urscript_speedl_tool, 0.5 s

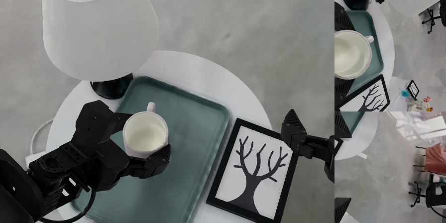R 260 634 300, -3 59 81, 100 -2 5, 108. L -33 725 291, 52 64 57, 74 0 -67, 83. Camera 849, 0 91 42, 100 0 0

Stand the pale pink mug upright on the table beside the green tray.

speedl(in_tool([0.000, 0.000, 0.000, 0.00, 0.00, 0.00]), a=5) # right
rq_move(0) # right
speedl(in_tool([-0.024, -0.139, -0.036, 0.01, 0.00, 0.00]), a=5) # left
rq_move(155) # left
